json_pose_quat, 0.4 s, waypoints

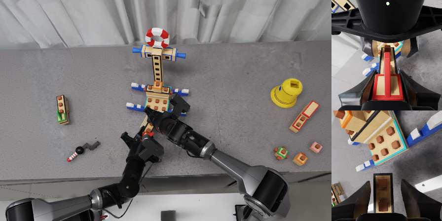R 328 40 93, 51 34 -79, -44 -68 -58, 50. L 279 72 99, 89 -20 -41, -43 -66 -61, 31. Camera -6 -8 888, 42 1 -91, -2 -100 -2
{"right": {"position": [0.328, 0.040, 0.093], "rotation": [0.259, -0.895, 0.302, -0.200], "gripper": 0.050}, "left": {"position": [0.279, 0.072, 0.099], "rotation": [0.136, -0.745, 0.386, -0.527], "gripper": 0.031}}

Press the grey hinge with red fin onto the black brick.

{"right": {"position": [0.336, 0.040, 0.095], "rotation": [0.262, -0.892, 0.302, -0.209], "gripper": 0.049}, "left": {"position": [0.279, 0.071, 0.098], "rotation": [0.135, -0.747, 0.382, -0.527], "gripper": 0.000}}
